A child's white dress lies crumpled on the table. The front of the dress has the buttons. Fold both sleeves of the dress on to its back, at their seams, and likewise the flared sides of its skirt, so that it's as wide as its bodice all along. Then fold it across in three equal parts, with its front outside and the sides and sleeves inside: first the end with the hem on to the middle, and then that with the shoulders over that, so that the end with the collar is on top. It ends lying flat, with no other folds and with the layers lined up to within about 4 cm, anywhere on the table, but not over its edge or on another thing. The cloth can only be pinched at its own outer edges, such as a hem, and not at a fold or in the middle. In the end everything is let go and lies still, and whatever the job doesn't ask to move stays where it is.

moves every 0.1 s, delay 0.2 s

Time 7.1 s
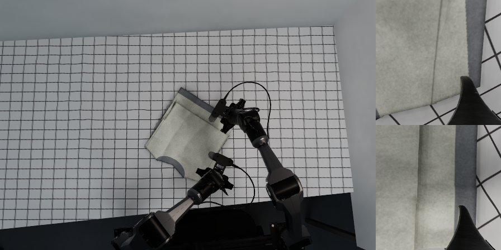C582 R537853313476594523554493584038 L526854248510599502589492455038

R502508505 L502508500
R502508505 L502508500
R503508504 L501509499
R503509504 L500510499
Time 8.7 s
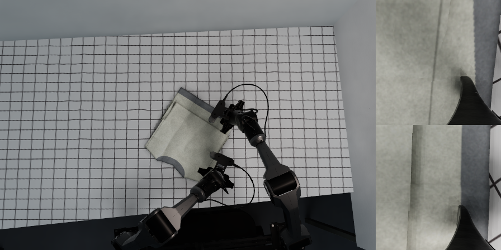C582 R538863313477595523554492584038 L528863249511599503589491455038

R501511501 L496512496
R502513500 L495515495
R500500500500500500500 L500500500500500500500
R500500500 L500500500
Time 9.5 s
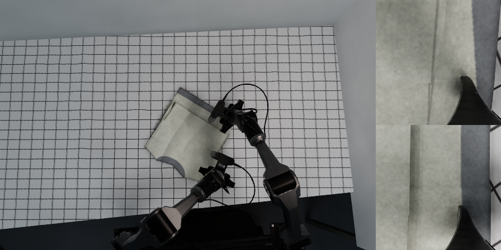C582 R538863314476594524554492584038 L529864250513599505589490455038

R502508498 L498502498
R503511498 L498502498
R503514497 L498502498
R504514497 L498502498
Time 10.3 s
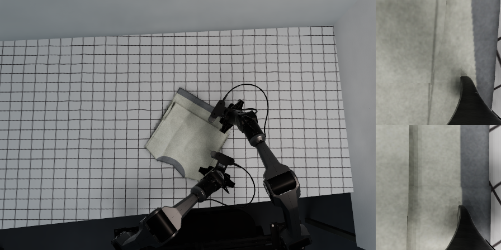C582 R538863315476594525554491584038 L529864251513599505589490455038

R500502499 L497500498499500501500
L495499496498500502500
R500501499 L493499494497501502500
L492499493497501503500
L494499494497500502500
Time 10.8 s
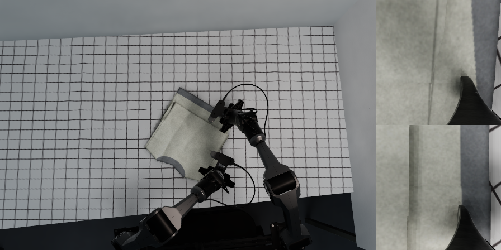C582 R538863314476594525554491584038 L529864250513599504589491455038

L495499495
R500501499500500500462 L496498496498500501462
R501500500500500500462 L496498497499500500462
R501500500500500500477 L497498498499500500477
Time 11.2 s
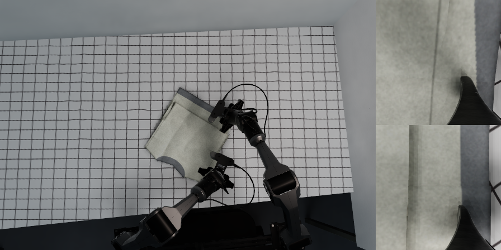C582 R537863314476594525554491584031 L528864249511599503589492455031

R501500500500500500489 L498498499500500500490
R501500500500500500489 L499498500500500500490
R501499500500500500489 L500498501500500500490
L500498501
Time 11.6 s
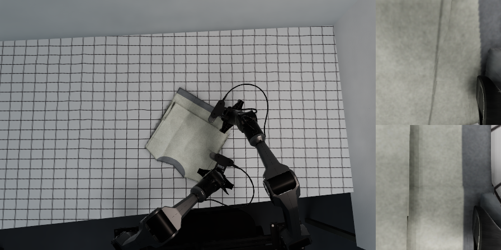C582 R537864314476594525554491584012 L527864248510599501589492455011

L500498501
L501498501
L501498501
L501498501
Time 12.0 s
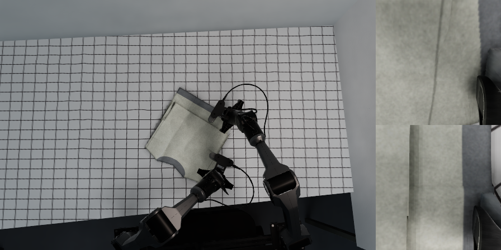C582 R537864314476594525554491584012 L527864248510600501589492455011

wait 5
L500497501
R501498500 L499495501
R501497501499501501490 L498490502501500500490
R501496501 L496486502502500501490
R501493501498501502490 L494480504
R501491502497501502490 L492476505502500503490
R501487504497502503490 L489471507503501504490
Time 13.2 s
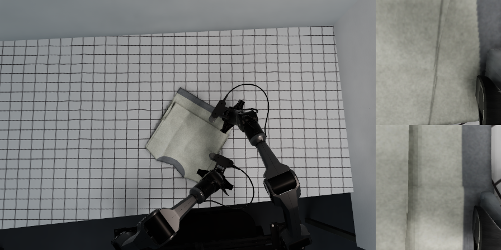C582 R538864314477594523554493584012 L527861248510600501589492454011

R501486506497502503490 L487468507504501504490
R502485507497504503490 L483466508504502504490
R504485508497505503490 L479465510504503505490
R505484509498507503490 L474465511504505505490
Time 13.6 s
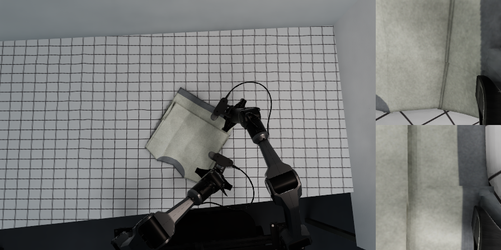C582 R539860314475595519555497583012 L524851249507600503588496452011

R507483511498509503490 L471467512505507506490
R508482513499510503490 L467469512505509505490
R509481514499512502490 L465471513506510505490
R506486511500509502490 L473480511504508504490
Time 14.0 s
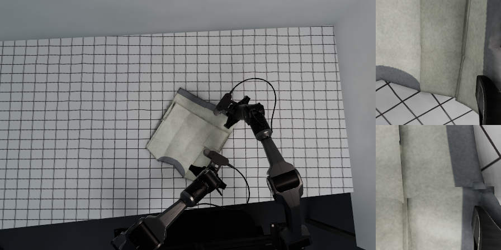C582 R542856316475595518560501580012 L516840252503600507585501448011

R507486512501510501490 L471485510505509505490
R509484513502511501490 L466487511505510505490
R509485512502510501490 L469489510505509505490
R511482512503511501490 L467488513506510506490
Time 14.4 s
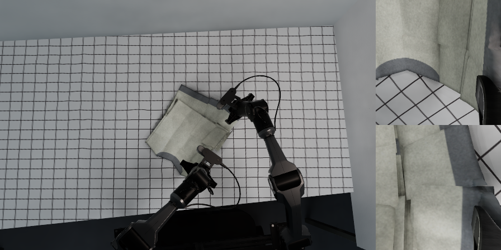C582 R544852318474595519568504573012 L508832255501599512579507440011

R512478512505512501490 L465488515506511507490
R510478511505511501490 L469490513505510506490
R510474511507512502490 L467490515505511507490
R511473511507513502490 L464490517506512507490
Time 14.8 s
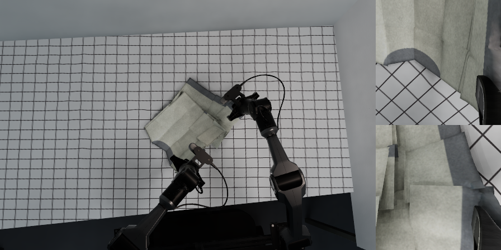C582 R547849320476595522576504565012 L498827259499598518572514432011

R509476511507511502490 L469493515505510507490
R510474510508512503490 L467493517507511507490
R511472509510513503490 L466492521509512507490
R510475509509512503490 L471493519508510505490
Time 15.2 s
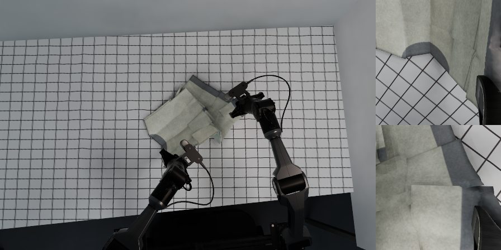C582 R550843322478594527583504555012 L488823264495597524562521425011

R510471509511513503490 L472490523510511505490
R510467508512514504490 L471489525512512505490
R508471508511511503490 L476491522510511505490
R506467508512511504490 L475488524512511505490
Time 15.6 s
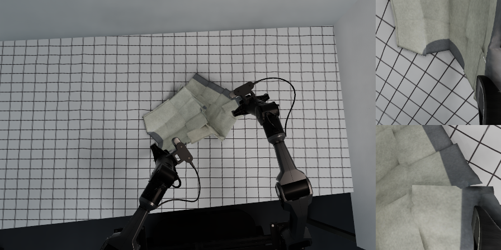C582 R554837322480591536590503544012 L478820269494595532552530420011

R506464507513512504490 L474484527513512505490
R505469506511511503490 L479487523512509504490
R502463506513511503490 L480482525514510505490
R499459504515511503490 L479478527516510505490
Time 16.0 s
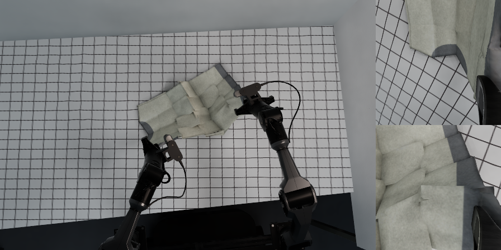C582 R556829322482587546595502533012 L469816276494590543540542418011

R497451504517511504490 L478471531519512506490
R495446505519510504490 L480467532520511506490
R494444507519509504490 L484466530520510505490
R494445507518507504490 L487464528520508504490
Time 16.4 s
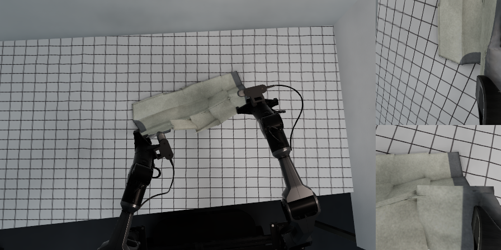C582 R558819322487581558598501520012 L462809284495582557528556422011

R494449508517505504490 L491464525519506502490
R494450509517504503490 L494465522518505501490
R494453510515503503490 L497470518516503501490
R494456510514501503490 L498473515514502500490
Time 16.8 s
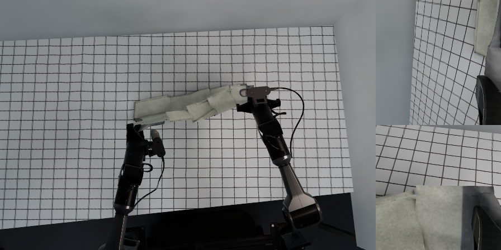C582 R558807323491572569599501512012 L458800291497570571518570431011

R494463508512500502490 L499478511511501500490
R494469507510499502490 L499481509509501500490
R494475505509499501490 L499486507506501500490
R493479504507499501490 L499489506505500500490
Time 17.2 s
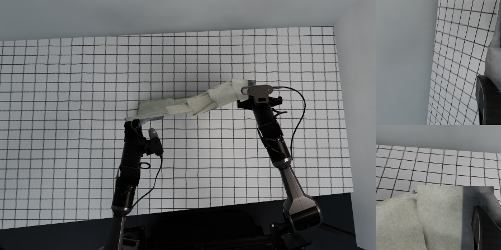C582 R558799325493565575600501509012 L457795294499562578516577439011

R493481504507499501490 L499491505504500500490
R494482503506499502490 L500491505504500499490
R494483503506499502490 L500491505504500499490
R494484503506498502490 L500492505504500499490
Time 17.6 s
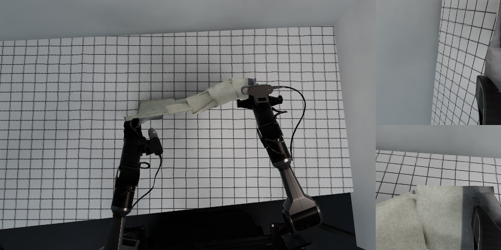C582 R557797326493564577600500509012 L457794295499561579515578440011

R495485502505498501490 L500493504503500499490
R497489502503499501490 L500496502
R498494501 L500498501
hold
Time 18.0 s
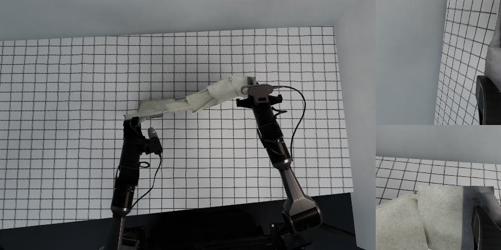C582 R556794327491561579600502510012 L457792296500559581515580442011

hold
R500502499
R500502500
hold
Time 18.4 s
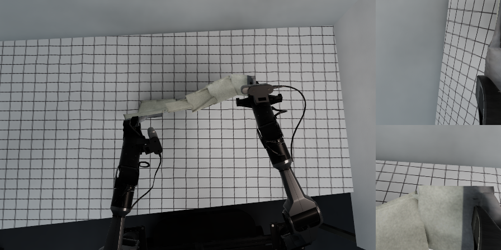C582 R556792327491559580599502510012 L457792296500558581515580443011

hold
hold
hold
hold
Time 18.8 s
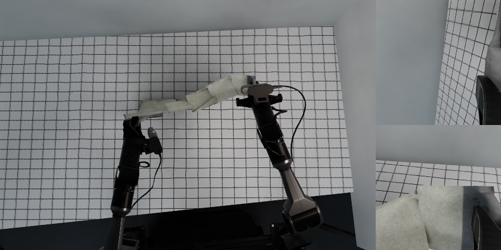C582 R556792327491559580599502510012 L457792296500558581516580443011

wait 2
L500497502502500501490
R500500500 L500494503503500501490
R500499500501500500490 L500486506506499501490
R500498501 L500480508508499501490
R499497501 L500472512511500502490
R499495502502500500490 L501466515513500503490
R499494502 L501461518515500503490
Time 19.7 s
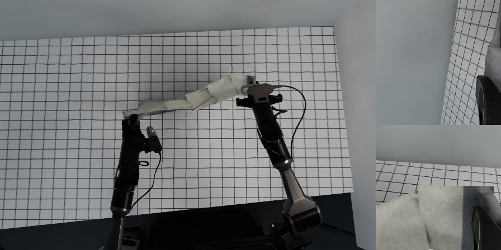C582 R556792327491559580599502510012 L456787298499553585516584448011

R499494502502500500490 L501461519516500503490
R500495502 L502473516512501502490
R500497502502500499490 L503478515510501502490
R500497502 L503482514509501502490
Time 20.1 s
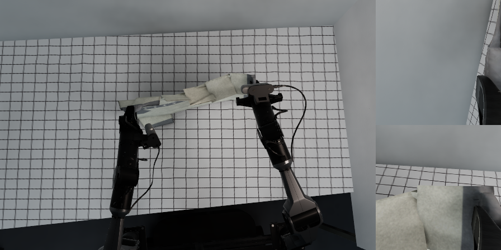C582 R555790327490558581599502510012 L456774303497537593514592463011

R500497502 L502483513508501501490
R499498502 L502488510506501501490
R499499502501500500490 L503490509505501501490
R500501502 L501492509504500501490
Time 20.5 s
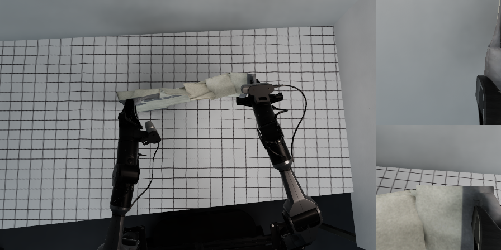C582 R555788328490557582599502510012 L457767306498527596512596473011

R500501502 L501493509503500501490
R500501502 L501494508503500501490
R500501502501501500490 L501496507
R500501502 L500496507503500501490
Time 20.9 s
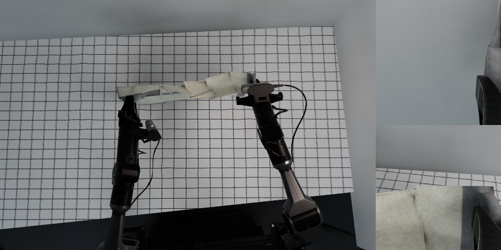C582 R555788328490556582599502510012 L457763308498523597512597478011

R500501502 L500496507
R499501502 L500497506502500501490
L501500505
L501502505
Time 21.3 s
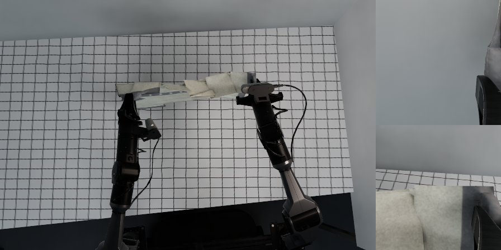C582 R555788328491556582600502510012 L457760309498520598511598481011

L501503504
L501503504
L501503504
L501503503
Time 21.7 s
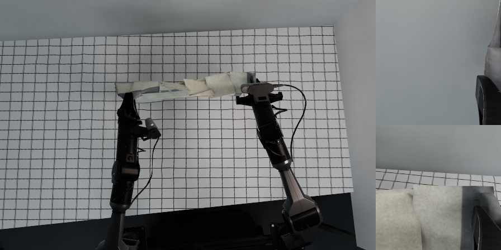C582 R555788328491556582600502510012 L457760310498519598510598481011

L501502502
hold
hold
hold
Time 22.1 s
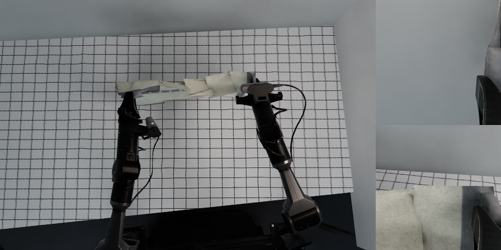C582 R555788328491556583600502510012 L457761311498519598510598481011

hold
hold
hold
hold
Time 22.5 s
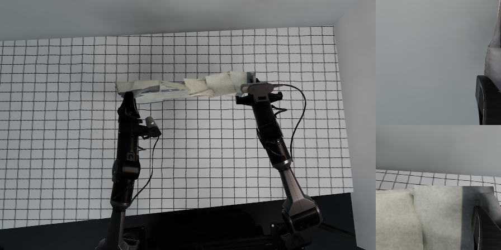C582 R555788328491556583600502510012 L457761311498519598510598481011

hold
hold
hold
hold
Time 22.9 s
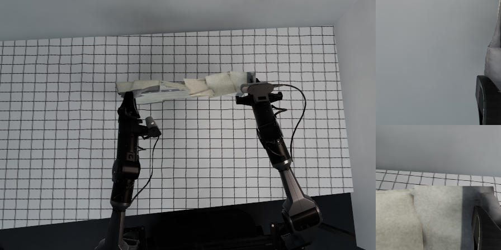C582 R555788328491556583600502510012 L457761311498519598510598481011

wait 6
R501500498 L500503498499500499490
R501501496499500500490 L500506496498500499490
R501502492497500499490 L501513491495500499490
R502504488495500499490 L501520486492499499490
R503505484493500499490 L500525481489499499490
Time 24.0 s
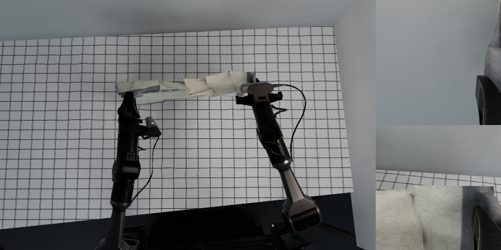C582 R555788328491556583600502510012 L457761311498520598510598481011

R503505481492500499490 L501526477488499499490
R503508475491500499490 L502526473487500499490
R503512471490500499490 L503526469486500499490
R503517464489500500490 L503525464484500499490
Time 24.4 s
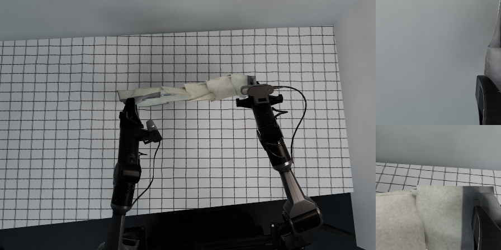C582 R556789325492560580600501509012 L457768306497529596512595471011

R504520459488499500490 L503524459483500499490
R504523456487500500490 L504524456482500498490
R505523455487500499490 L504525455481500498490
R505524455487500499490 L505526455481500498490
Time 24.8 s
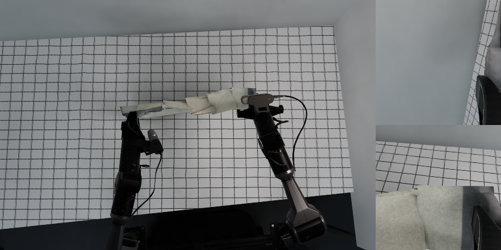C582 R556794315492568573600501510012 L458775296498543590514589457011

R505524454487500500490 L505526454481501499490
R504517467491501500490 L503519467486501500490
R503519468491501500490 L503521468486501500490
R504522465490501500490 L503525465485501499490
